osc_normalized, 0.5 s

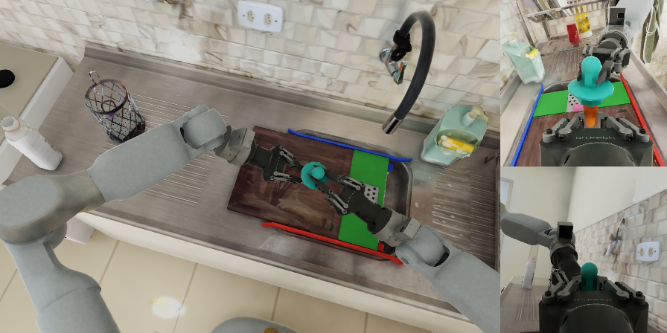R 509 39 316, 34 92 19, 92 -36 13, 24. L 518 48 252, 6 -87 -50, -98 3 -17, 21. Camera 173 102 1025, 40 11 -91, 27 -96 0

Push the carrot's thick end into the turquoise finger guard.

[0.001, 0.001, 0.005, 0.000, 0.000, 0.000, 1.00, 0.006, 0.022, -0.022, 0.022, 0.010, 0.014, 1.00]
